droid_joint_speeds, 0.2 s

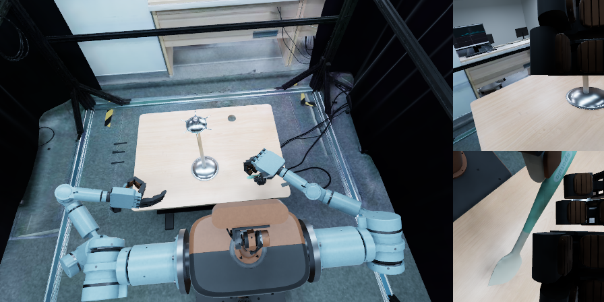R joints 121 -68 25 86 -84 -11 -49, 380 -88 152, -18 24 -95, -93 -37 8, 13, tips -69 -79 101, -72 -107 109, -45 -106 100, -14 -82 62, 5 -92 53. L joints -94 -52 -125 80 -105 -131 -15, 362 413 181, 94 -2 -33, -2 -100 1, 147, tips -81 47 121, -118 210 87, -92 222 82, -12 82 61, 8 91 53. Camera -108 49 1238, 50 -3 -87, -8 -100 -2

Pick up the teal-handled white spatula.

[0.22, 0.05, 0.21, 0.02, -0.80, 0.46, 1.53, 0.93, 0.000, 0.000, 0.000, 0.000, 0.000, 0.000, 0.000, 0.000, 0.000, 0.000, 0.000, 0.000, 0.000, 0.000, 0.000, 0.00, 0.00, 0.00, 0.00, 0.00, 0.00, 0.00, 0.00, 0.000, 0.000, 0.000, 0.000, 0.000, 0.000, 0.000, 0.000, 0.000, 0.000, 0.000, 0.000, 0.000, 0.000, 0.000]
